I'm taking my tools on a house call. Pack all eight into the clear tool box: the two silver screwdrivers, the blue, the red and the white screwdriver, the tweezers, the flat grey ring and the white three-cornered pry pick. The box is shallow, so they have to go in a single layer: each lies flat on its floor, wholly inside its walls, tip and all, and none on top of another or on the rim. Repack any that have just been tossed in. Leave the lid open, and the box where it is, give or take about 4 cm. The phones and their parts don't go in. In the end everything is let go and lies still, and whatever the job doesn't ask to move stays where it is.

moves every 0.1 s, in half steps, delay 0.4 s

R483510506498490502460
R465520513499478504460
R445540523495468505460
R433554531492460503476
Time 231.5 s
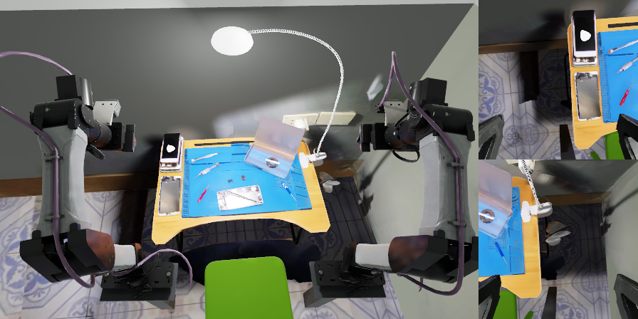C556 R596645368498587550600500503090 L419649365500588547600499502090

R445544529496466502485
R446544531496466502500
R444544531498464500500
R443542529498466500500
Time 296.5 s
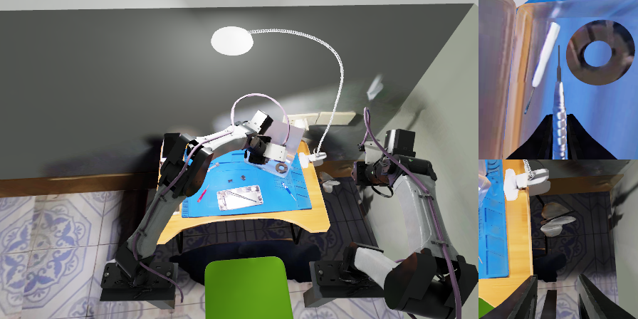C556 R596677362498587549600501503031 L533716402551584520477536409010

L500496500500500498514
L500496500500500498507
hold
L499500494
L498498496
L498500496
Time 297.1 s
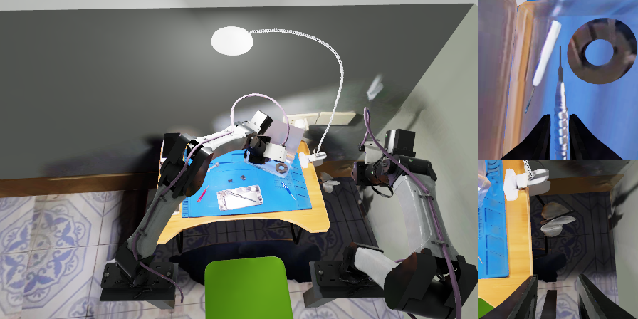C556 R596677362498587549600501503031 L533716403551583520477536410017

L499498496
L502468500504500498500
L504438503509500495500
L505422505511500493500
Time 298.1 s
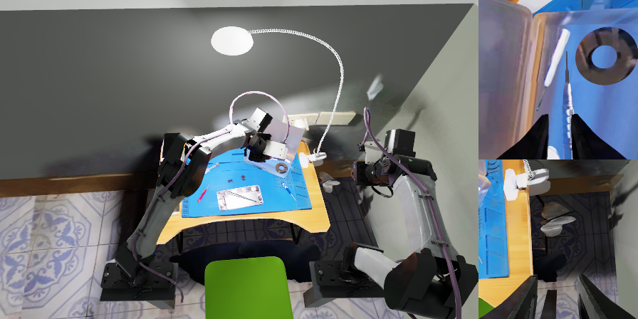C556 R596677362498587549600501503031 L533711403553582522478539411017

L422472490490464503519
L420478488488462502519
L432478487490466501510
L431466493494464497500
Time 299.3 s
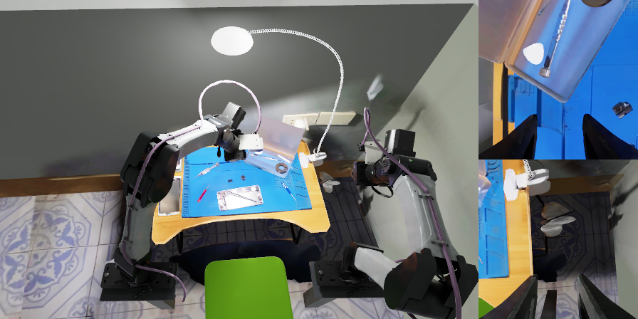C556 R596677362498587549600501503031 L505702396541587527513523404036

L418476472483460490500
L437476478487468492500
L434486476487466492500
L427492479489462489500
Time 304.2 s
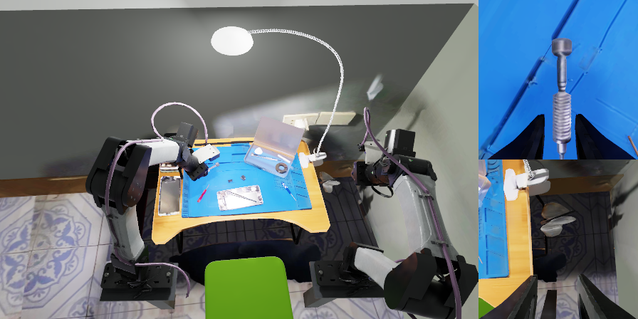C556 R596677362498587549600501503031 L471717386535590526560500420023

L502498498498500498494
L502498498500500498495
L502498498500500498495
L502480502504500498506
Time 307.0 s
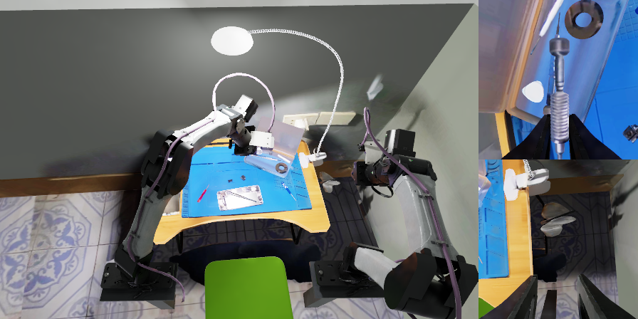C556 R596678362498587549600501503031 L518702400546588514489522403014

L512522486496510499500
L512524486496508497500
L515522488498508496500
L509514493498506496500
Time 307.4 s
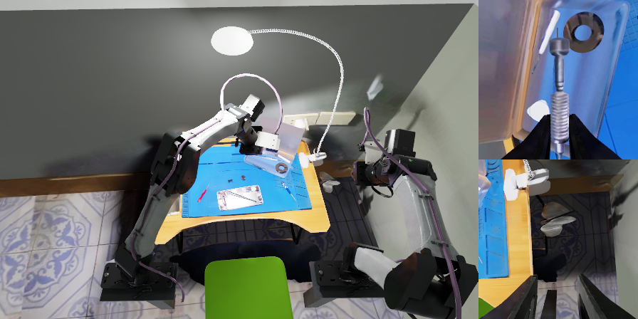C556 R596678362498587549600501503031 L523703400546588512480523405014

L506508497498504496500
L502504502497504494500
L504504499497504494500
L507502495497504494500
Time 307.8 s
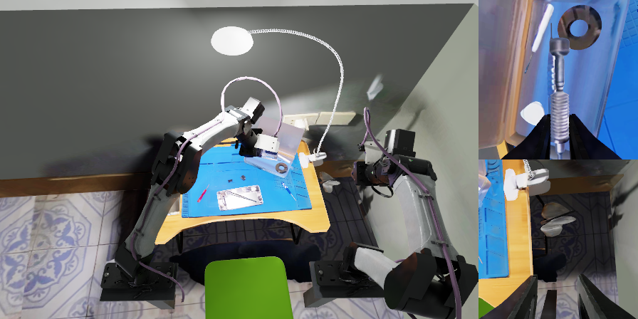C556 R596678362498587549600501503031 L523706400546588510478522405014

L508502497498504496500
L505502495498504496500
L505502495498504496500
L505502495498504496500
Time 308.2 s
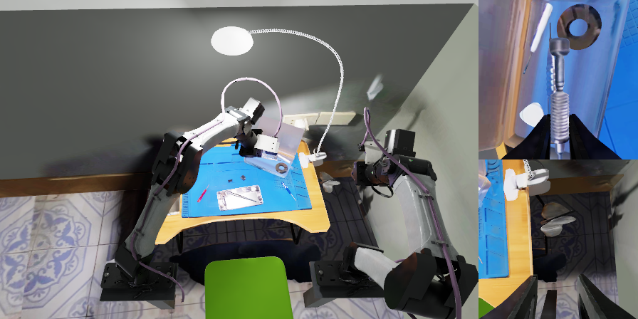C556 R596678362498587549600501503031 L523707400546588510478523405014

L505502495498504496500
L505502495498504496500
L505502495
L504502498
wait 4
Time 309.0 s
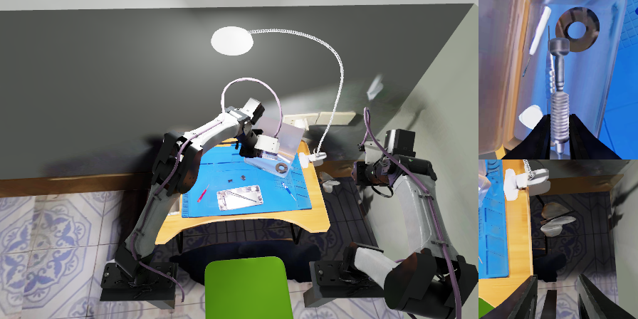C556 R596678362498587549600501503031 L524707400547588509477522405014

hold
L501504504
L499512504
L499518506500502498500
L497522506
L493528505
L491530505
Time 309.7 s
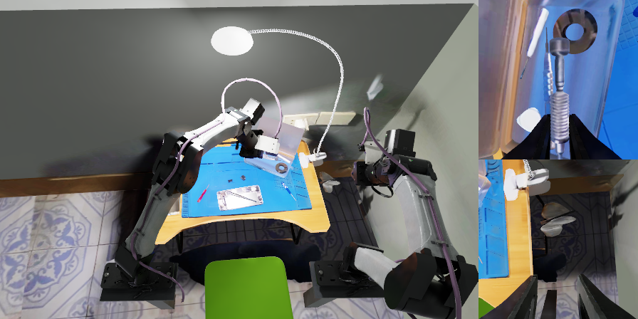C556 R596678362498587549600501503031 L524707399547588508476522405014

L492522503
L494518503
L494518503
L494518503
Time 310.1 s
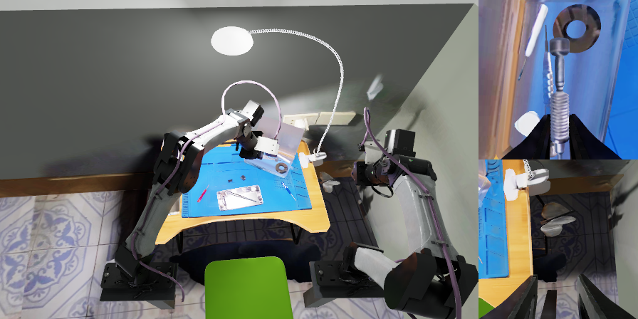C556 R596678362498587549600501503031 L524710400548587508475522406014

L492518503
L492518503
L492516501500500502500
L494514499
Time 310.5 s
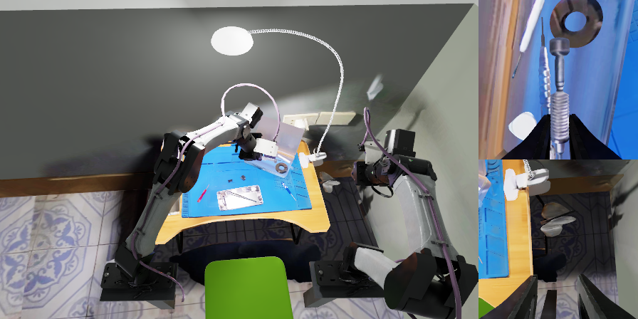C556 R596678362498587549600501503031 L524713400548587508475522406014

L494510497
L494508499
L494504501
L496504501
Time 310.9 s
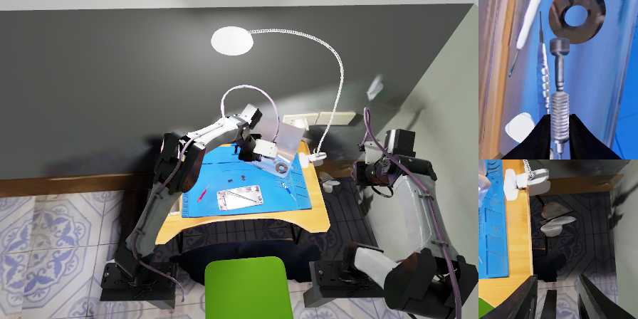C556 R596678362498587549600501503031 L524715401549587508475522406014

L494504501
L494504501
L496504499
L494504501
L494504501
L494504499
L494504501
L494504499
L494502501
L494502501
L494502501498500502514
L494502501498500502506
L494502501
L496500501
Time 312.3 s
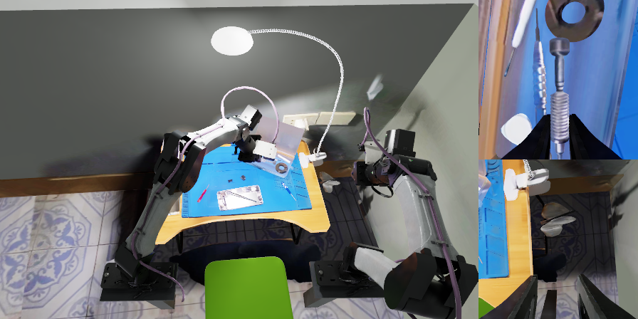C556 R596678362498587549600501503031 L523715400549587508475522406014

L496498501
L496498501
L496498501
L501468504504500498500
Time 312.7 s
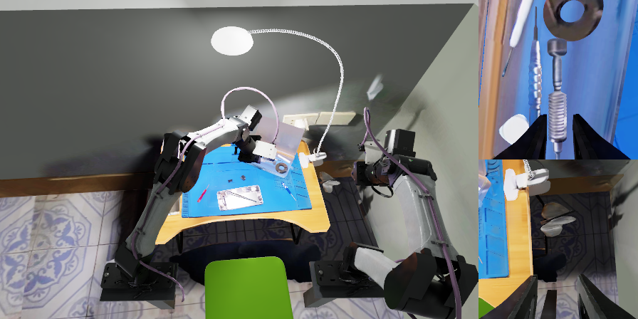C556 R596678362498587549600501503031 L523716400548587507474522406020

L505438509509500493500
L505436509511500493500
L505422509513498490500
L507406511517498490500
L500382512517494492500
L492368513514490496500
L487382510510490499500
L461396497506478501500
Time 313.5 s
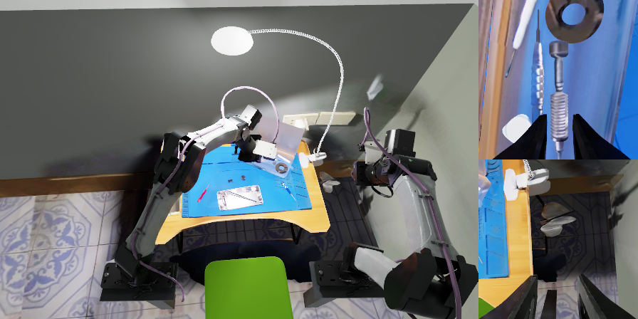C556 R596678362498587549600501503031 L524715400549587508474523406020

L433412478500466502500
L430430475499466504500
R486508504498496500500 L425436481500460500510
R471514506496492499500 L421446484500454500510
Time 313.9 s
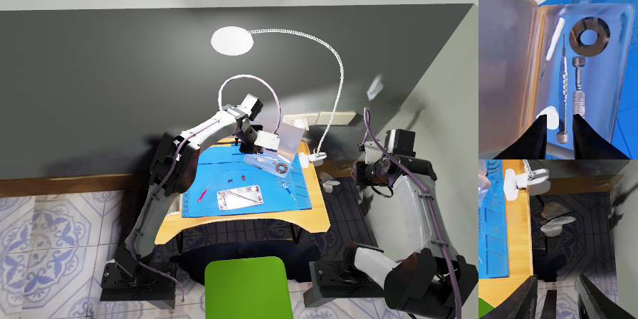C556 R596678362498587549600501503031 L525702402552585513476529407020

R471514506496492499500 L431462483498460500506
R457524510492488499500 L432458489502458498500
R445534513490486497500 L430456491505454495500
R447534513490486497500 L436460488504460498500
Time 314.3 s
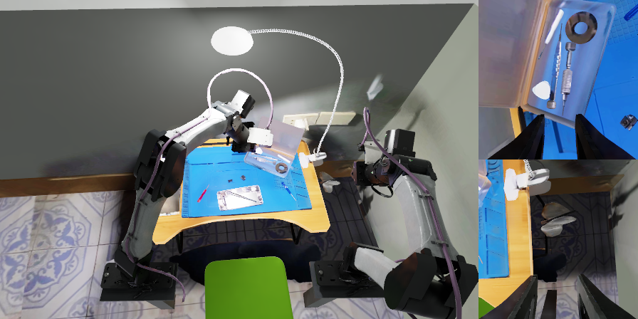C556 R595678363497587549600501504031 L515695397548586517488526404027

R442528520492486497500 L434454492506458497500
R439520526494486497500 L437454494507458495500
R435516531496484497500 L434464486504460498500
R434516533496484497500 L430464487504458498500
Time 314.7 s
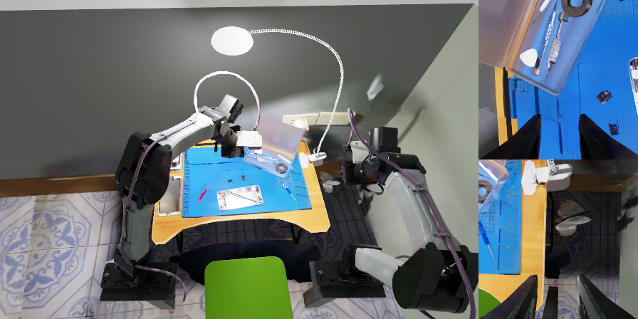C556 R587681364493589544599501514031 L504694392543588521505521402030

R432514533498484496500 L430462489505456495500
R431518531498484496500 L429466485503458496500
R429522529496484497500 L427466481502458498500
R429524529495482495500 L424468477502456498500
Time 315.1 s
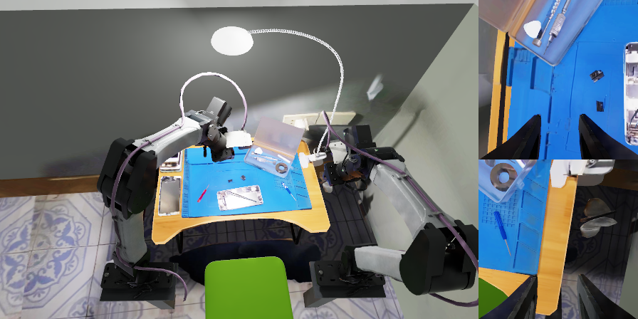C556 R576686366489592537597501525031 L495691389540588526521519404030

R431522529495482495500 L426474473498458500500
R431532527495484495500 L423476470498458500500
R435540525495484495500 L422474472500456500500
R438542522495486495500 L424478472500458500500
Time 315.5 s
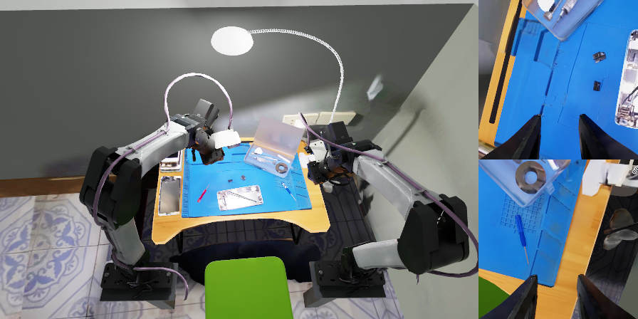C556 R564691369487594530593501536031 L485689385536588531538517409030

R454556516497486494500 L423476470498458500500
R467566510497488494500 L424478472498458498500
R478570505497490494500 L425482469498458500500
R490570497497492494500 L417482464498454498500
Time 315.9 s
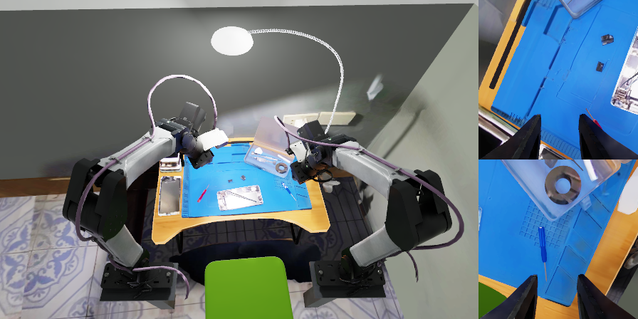C556 R553698372487596523589501546031 L476687381531588535554514417030

R496564497499494496500 L412480461498452498500
R496542501 L427482467500460500500
R497532504502498498500 L425482465498458500500
R497526504502500498500 L422482462498456498500
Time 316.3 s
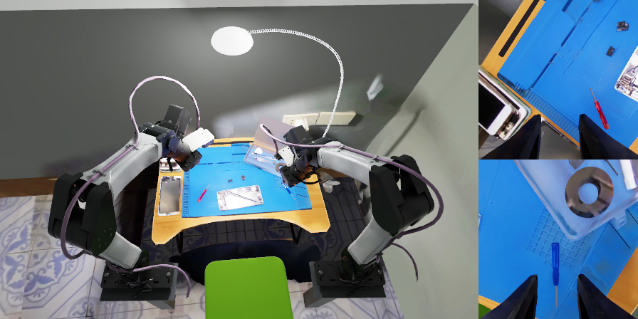C556 R548707373487597519586501551031 L466684377526589539568512427030

R500524500 L429488465498462500500
R501524494 L424484461498460500500
R503522494 L422484460498458498500
R503520494 L433490464498462500500
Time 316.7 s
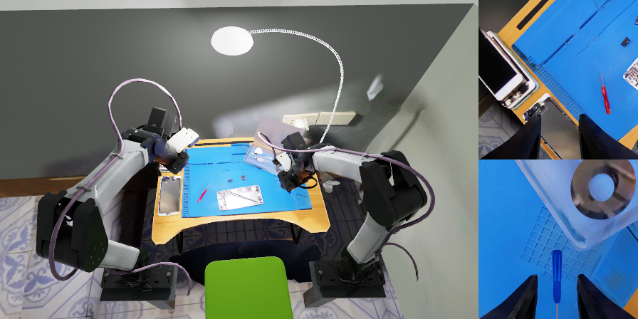C556 R547713373487597520586501552031 L456682373521588542580509441030

R503518492 L432488458497460494500
R503516492 L436486454497460490500
R503514492 L419484450497454490500
R503514492 L419482448499452490500
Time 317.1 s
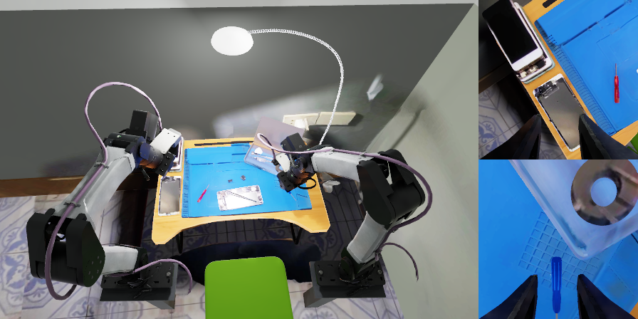C556 R547715374487597521586501552031 L445679369514588544590507457030

R505514491 L444490457497464494500
R503514492 L453488464499470494500
R503514492 L458484471499474496500
R503514492 L454480474504472498500
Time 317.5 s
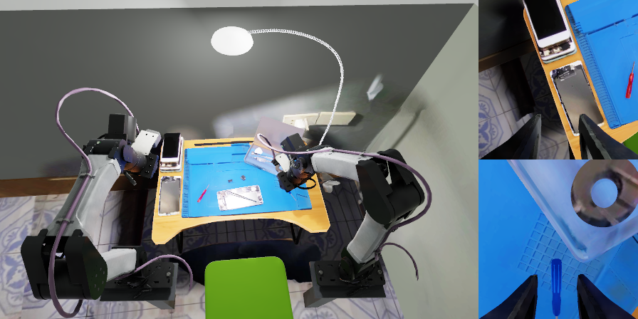C556 R547715374486597521586501552031 L433677365509588546597503477030

R503512492 L463474479506476499500
R503512492 L476484485506482499500
R503512492 L482496488504488499500
R505510491 L487504492504490501500
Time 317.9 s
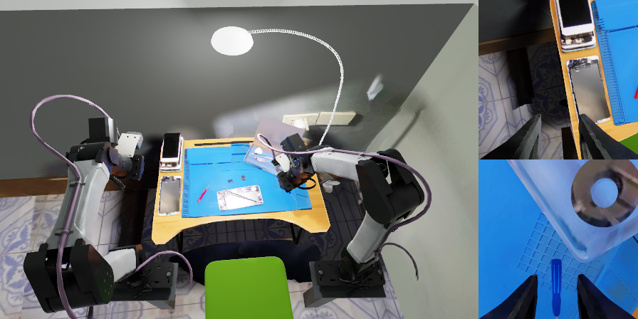C556 R547715374487597521586501552031 L425676361505589546600499492030

R505510491 L489508491504492501500
R503508492 L489512491504492501500
R503508494 L487506496506492503500
R503508494 L490504499504494503500
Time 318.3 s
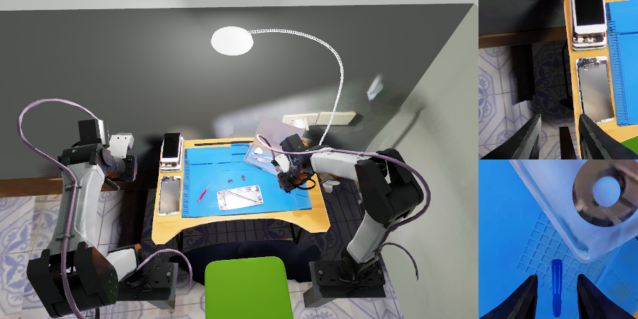C556 R547716373487597520586500552031 L421675359502588547600498499030

R503508494 L492504501502498504500
R503508494 L492502501
R503508494 L492502501
R503506494 L492500501502496504500
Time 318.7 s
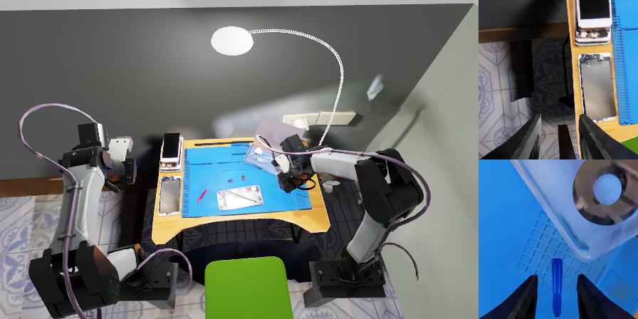C556 R547716373487597520586500552031 L421678358502589546600497501030

R501506496 L494498499504496503500
L494498499505498505500
L494498499505496505500
L494498499505496505500
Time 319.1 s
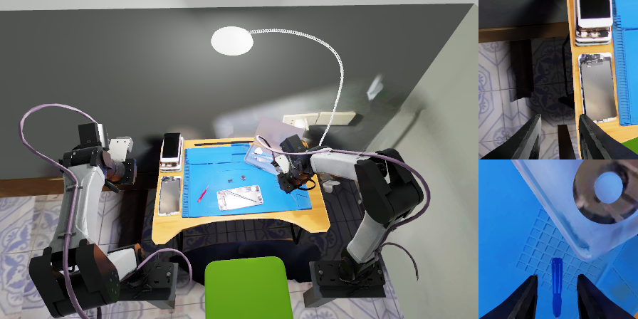C556 R547717373488597520585500552031 L421678358503589545600497501030

L494498499502496504500
L494498497503498506500
L494498497503498506500
L494498497502498504500
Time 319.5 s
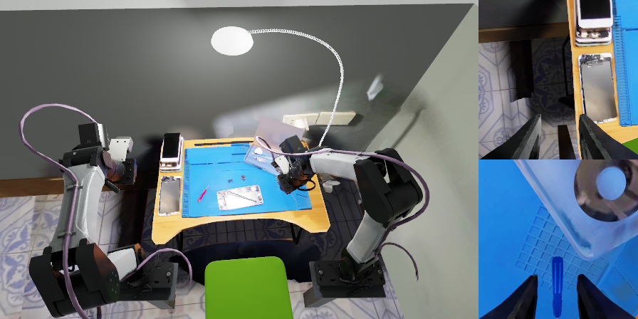C556 R547717373488597519586500552031 L421678358503589546600497501030

L494498497502496504500
L494498497502496504500
R500500500500500500495 L494498497503496506500
R500500500500500500495 L494498497502496504500
R500500500500500500493 L494498497503496506500
R500500500500500500493 L494498497503498506500
R500500500500500500493 L494498497503498506500
R500500500500500500493 L494498497502496504500
R500500500500500500493 L494498497502496504500
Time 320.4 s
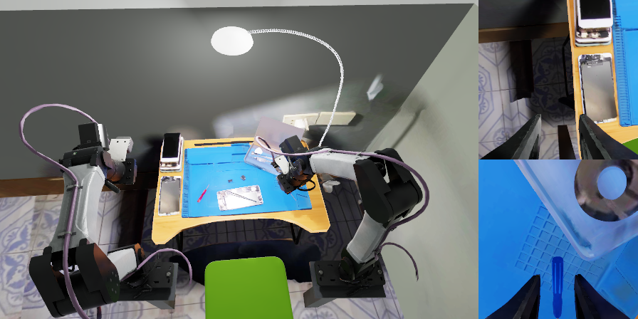C556 R547717373488597519586500552025 L421678358503589546600497501030

R500500500500500500493 L494498497502496504500
R500500500500500500494 L494498497503496506500
R500500500500500500495 L494498497503498506500
R500500500500500500495 L494498497502498504500
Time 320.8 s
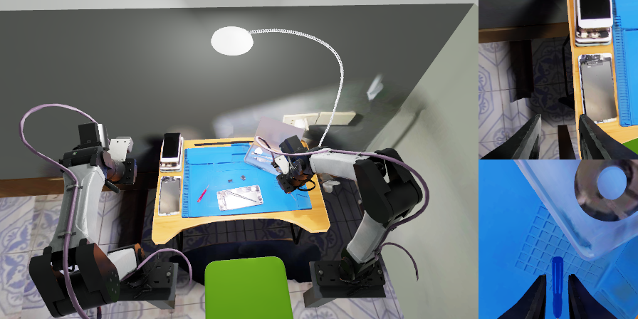C556 R547717373488597519586500552015 L421678358503589546600497501030

R500500500500500500495 L494498497502498504500
R500500500500500500495 L494498497502496504500
R497484504504500503506 L494498497502496504500
R495468511511500505500 L494498497502496504500
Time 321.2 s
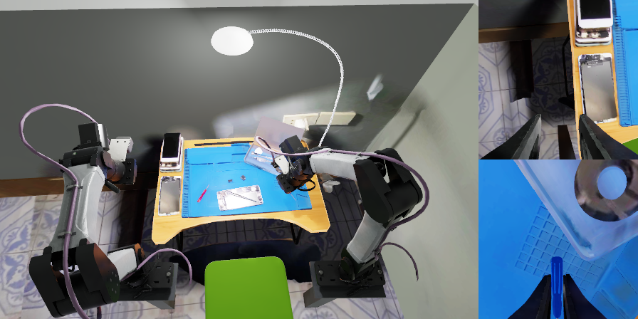C556 R547717373488597519586500552009 L421678358503589546600497501030

R492452515515500508500 L494498497503498506500
R490436517520500512500 L494498497503498506500
R487408522516496512500 L494496499502498504500
R484390520510494513500 L494496499502498504500
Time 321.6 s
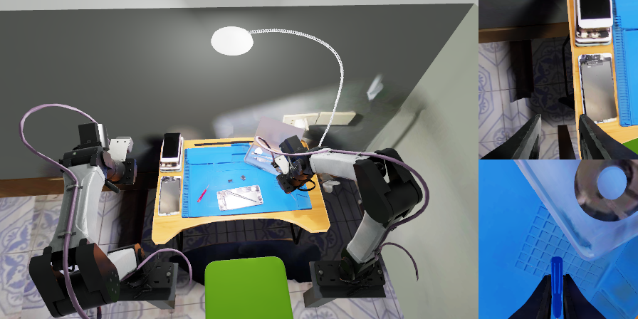C556 R547717373488597519586500552008 L421678358503589546600497501030

R473406540499480506500 L494496499504498503500
R463426555494466503500 L494496499504498503500
R456462562490454497500 L494496499
R461494557485450494500 L494496499
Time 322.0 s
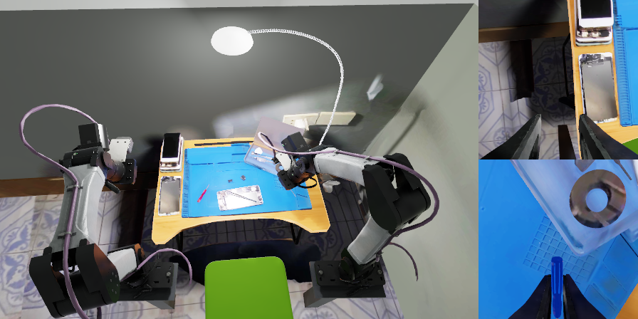C556 R546710375485596525585499552008 L421678358502589545600497501030

R480504529487462494500 L494496499
R481508527490464497500 L496496501
R481508527494466499500 L496496501
R477510537494468501500 L496498501
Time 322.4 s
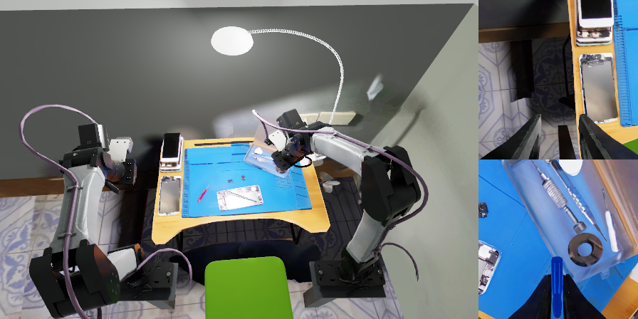C556 R538699386481595524577500563008 L420678358502589546600497501030

R483520522496476501500 L496498501
R489520506496482502500
R493518495498488502500
R494516497499492504500
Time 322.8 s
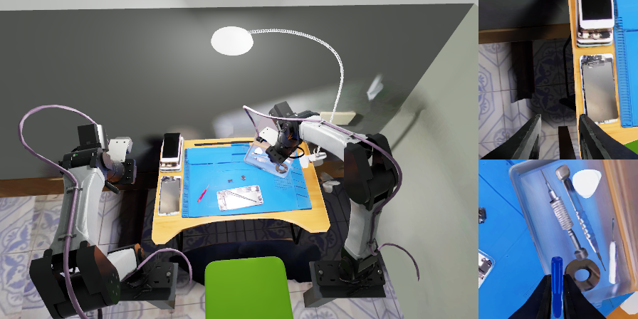C556 R534702392481597516566500576008 L420678358502589546600497502030

R494520497499494504500
R494520499499494504500
R494518499499494504500
R498512502500498502500
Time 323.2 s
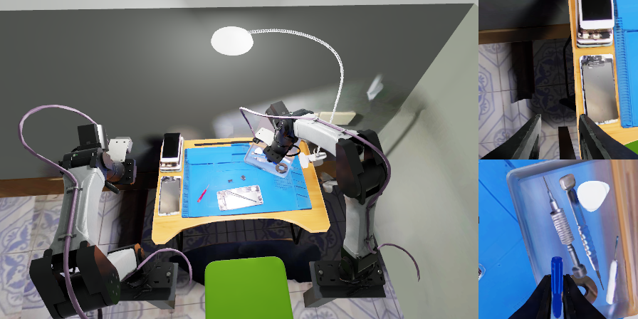C556 R533706394481597513560501580008 L420678358502588547600497502030

R505506505502502498500
R504504503
R504502503
hold
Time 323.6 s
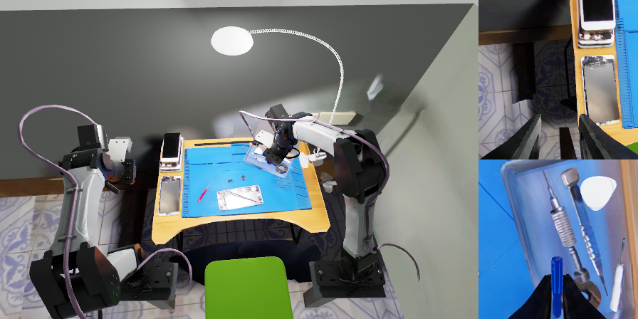C556 R533709394481597513559501580008 L420678358501588547600498502030

hold
hold
hold
R498508498
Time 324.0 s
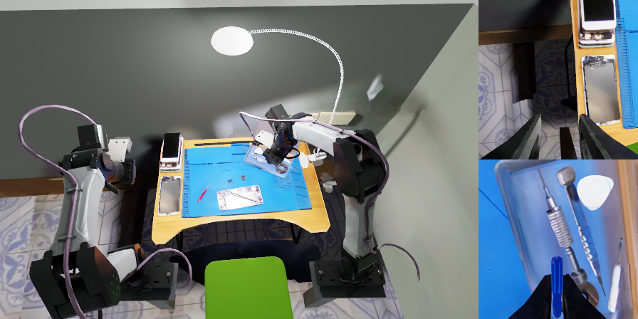C556 R533709394483597514560499580009 L420678358501588547600498502030

R496512499
R494518497
R493522495498502502500
R494522497
R494520499
R494514501
R494514499
